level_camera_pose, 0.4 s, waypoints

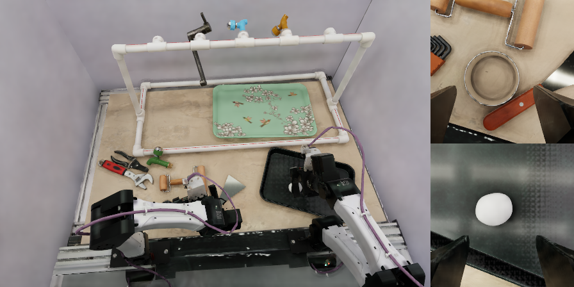R 304 901 351, -8 85 52, 99 -1 16, 76. L -82 884 283, -30 65 70, 93 2 37, 90. Camera 971, -2 86 51, 100 2 0
R576725338492585552599499516076 L479721321470565570593502537090

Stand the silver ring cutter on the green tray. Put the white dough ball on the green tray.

R573734342492585552599500515076 L478729321470564570593502537090
